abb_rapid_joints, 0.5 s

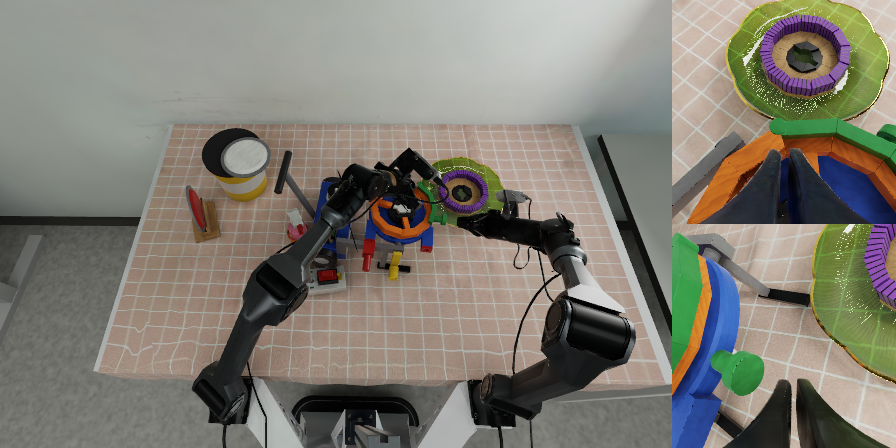R joints -18 99 -59 63 53 -64, 396 -263 132, 48 59 -65, 26 -80 -54, 3. L joints -37 133 -137 -15 53 20, 459 -127 198, 41 -56 -72, -81 -59 0, 3. Camera -42 36 947, 47 2 -88, 1 -100 -2
T_ROB_R: MoveAbsJ [-17.6,99.1,-59.2,63.2,52.5,-64.1], vmax, fine, tool0;
T_ROB_R: g_MoveTo 3.0;
T_ROB_L: MoveAbsJ [-37.3,132.8,-136.8,-14.7,53.3,20.4], vmax, fine, tool0;
T_ROB_L: g_MoveTo 3.2;

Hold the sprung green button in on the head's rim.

T_ROB_R: MoveAbsJ [-16.1,99.0,-59.0,63.8,51.5,-63.6], vmax, fine, tool0;
T_ROB_R: g_MoveTo 3.4;
T_ROB_L: MoveAbsJ [-37.0,132.5,-135.5,-15.0,52.5,20.9], vmax, fine, tool0;
T_ROB_L: g_MoveTo 1.8;
